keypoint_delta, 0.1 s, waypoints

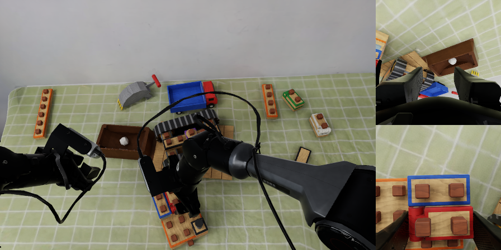R -67 646 207, -32 94 -10, -38 -3 93, 63. L -258 556 253, 26 87 42, -83 -2 55, 45. Camera 711, -4 84 54, 100 5 0

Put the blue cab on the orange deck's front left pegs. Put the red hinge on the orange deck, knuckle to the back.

R510525494496500513505501487 L501500500503500498496499504
